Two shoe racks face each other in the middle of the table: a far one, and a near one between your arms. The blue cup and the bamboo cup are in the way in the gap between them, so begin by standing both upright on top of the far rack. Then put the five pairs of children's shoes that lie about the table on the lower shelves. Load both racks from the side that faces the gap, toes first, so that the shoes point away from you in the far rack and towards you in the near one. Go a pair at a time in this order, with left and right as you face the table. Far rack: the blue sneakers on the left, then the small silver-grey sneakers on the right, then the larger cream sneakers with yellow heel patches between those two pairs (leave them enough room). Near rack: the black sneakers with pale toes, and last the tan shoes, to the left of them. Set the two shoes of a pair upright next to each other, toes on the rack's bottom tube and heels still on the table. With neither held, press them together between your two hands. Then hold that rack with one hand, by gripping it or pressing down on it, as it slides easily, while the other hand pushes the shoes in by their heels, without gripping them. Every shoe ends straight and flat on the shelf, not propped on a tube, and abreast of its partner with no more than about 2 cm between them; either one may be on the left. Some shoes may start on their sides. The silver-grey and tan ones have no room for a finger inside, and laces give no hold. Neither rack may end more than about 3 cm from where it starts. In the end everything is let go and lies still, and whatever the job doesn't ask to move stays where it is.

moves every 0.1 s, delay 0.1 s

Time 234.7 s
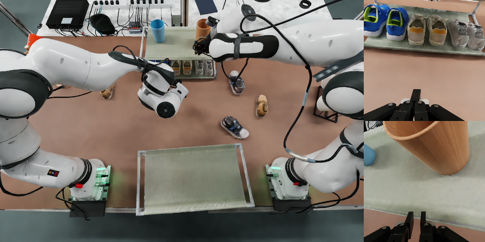C570 R520676416458585531591541510028e609578305 L488702366510578562599488499000e395577302

R588505448495500484540 L472466435484503496500
R596509451495500483540 L475472446487503497500
R599512456495499483535 L479479458490503497500
R599515460495498483523 L483482465492503497500
R597519465495497483510 L486485470493503497500
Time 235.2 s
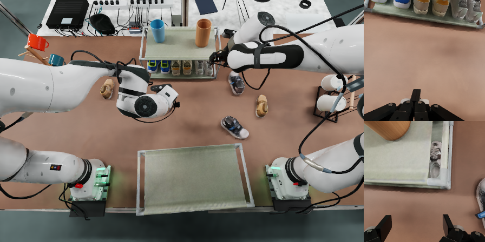C570 R547683401473594523596525508084e617570294 L482694345517588544598481500000e389566279

R595523469495496484500 L488486472493503497500
R587530475496496485500 L491487470493504496500
R581536479496496485500 L493486467493504496500
R561538487497497488500 L493488462491504494500
R544538494498497490500 L492490458489504493500
